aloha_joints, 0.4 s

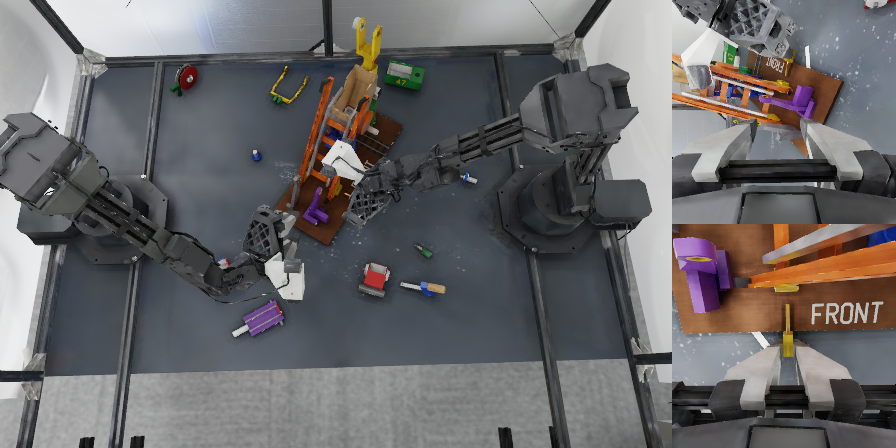R joints -2 16 27 -17 34 47, 29 -67 30, 15 23 -96, 84 -55 0, 9. L joints -33 12 33 74 64 -61, -51 79 119, 64 -56 -53, -62 4 -79, 48. Camera -319 -13 968, 30 1 -95, -2 -100 -1
[-0.582, 0.204, 0.568, 1.286, 1.123, -1.073, 0.77, -0.030, 0.281, 0.473, -0.302, 0.586, 0.823, 0.15]

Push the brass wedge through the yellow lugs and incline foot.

[-0.582, 0.204, 0.568, 1.286, 1.123, -1.073, 0.77, -0.041, 0.289, 0.452, -0.304, 0.584, 0.813, 0.00]
